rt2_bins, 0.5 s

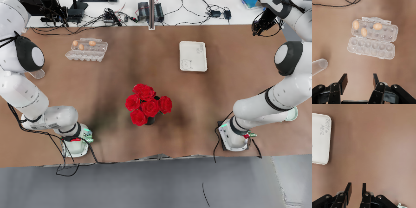R 525 -661 354, -3 2 -100, 5 -100 -2, 26. L 608 570 398, 1 6 -100, 7 -100 -6, 55. Camera -301 24 1160, 40 -3 -91, -4 -100 1

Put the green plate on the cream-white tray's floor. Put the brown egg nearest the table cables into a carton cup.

0 92 100 109 131 128 130 180 143 133 100 136 124 129 95
